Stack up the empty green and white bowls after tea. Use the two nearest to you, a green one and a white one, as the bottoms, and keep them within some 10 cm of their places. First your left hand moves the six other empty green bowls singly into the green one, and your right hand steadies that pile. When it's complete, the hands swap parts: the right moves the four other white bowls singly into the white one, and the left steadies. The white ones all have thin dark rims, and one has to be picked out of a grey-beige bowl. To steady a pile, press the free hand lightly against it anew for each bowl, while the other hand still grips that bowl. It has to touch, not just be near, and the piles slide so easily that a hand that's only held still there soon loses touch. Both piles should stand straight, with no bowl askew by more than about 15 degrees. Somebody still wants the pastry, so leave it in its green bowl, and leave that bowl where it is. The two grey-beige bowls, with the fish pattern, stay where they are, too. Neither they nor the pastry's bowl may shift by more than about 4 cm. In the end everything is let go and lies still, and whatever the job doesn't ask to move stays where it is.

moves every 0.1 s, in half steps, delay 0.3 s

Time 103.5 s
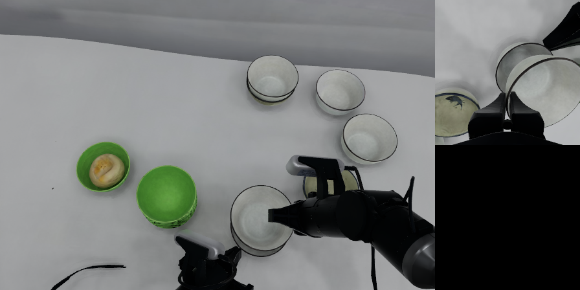C566 R533661280479596518402479501004 L510678268555559559417539539000

R506532499 L505500503
R506526497 L505502503
R505522495 L505502503
R505518495 L505502503
R503514494 L505502503
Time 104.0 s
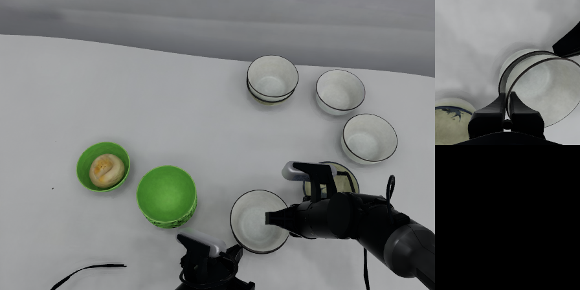C566 R533669281480597517402480501004 L511677269555559559417540538000

R503512494 L505502503
R505512493496498499514 L505502503
R505510493496498499510 L505500503
R507494491496498499507 L503500504
R513476490
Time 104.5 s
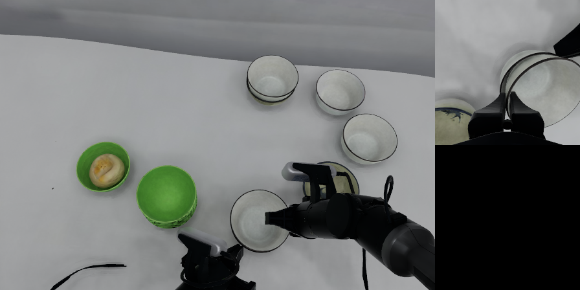C566 R533670281480596517402480501005 L511678269555560558417540538000

R536466501494504499514 L500500500
R558464512492508499514 L497500496
R554476515492508499508 L497500496
R560484524492510499500 L493502495
R563492534492510499500 L491502493
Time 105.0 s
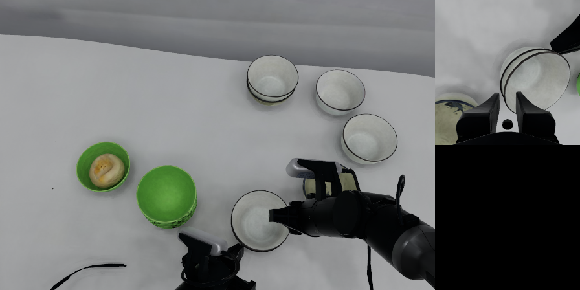C566 R535666282480596518402479503023 L512678269555559558417540538000

R575494544492512497500 L486502490
R558504528492508497500 L491500491
R558510524490506497500 L493500491
R562512528490506497500 L493500491
R574510538492508499500 L492498489
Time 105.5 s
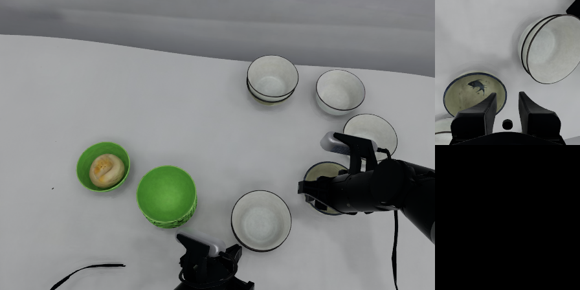C566 R547660291480596520403478512027 L511678269555559559417539539000

R560512526492504499500 L493498491
R560514524492504499500 L495498493
R564516528492504499500 L497498496
R576516536492506499500 L497496496
R560516524492504497500 L497496496
